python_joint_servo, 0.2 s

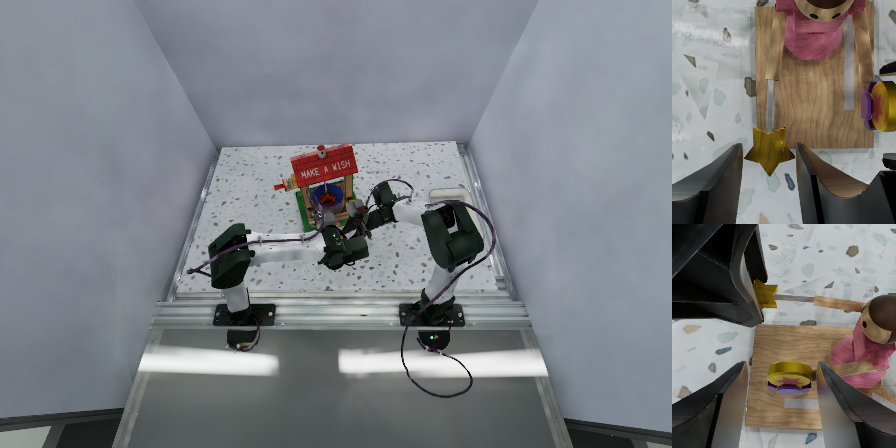R joints 24 99 54 -22 -75 -65, 231 -28 101, -30 93 -23, 95 31 0, 39. L joints -72 103 74 -62 -45 -86, 191 30 86, 66 22 -72, 27 -96 -4, 29. Camera -208 -47 932, 51 5 -86, 1 -100 -5
right.servo_j([0.426, 1.737, 0.951, -0.380, -1.311, -1.133])
right.gripper.move(0.039)
left.servo_j([-1.255, 1.799, 1.292, -1.082, -0.781, -1.494])
left.gripper.move(0.029)

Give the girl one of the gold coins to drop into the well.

right.servo_j([0.370, 1.763, 1.036, -0.639, -1.324, -1.346])
right.gripper.move(0.040)
left.servo_j([-1.259, 1.800, 1.252, -1.047, -0.771, -1.512])
left.gripper.move(0.025)
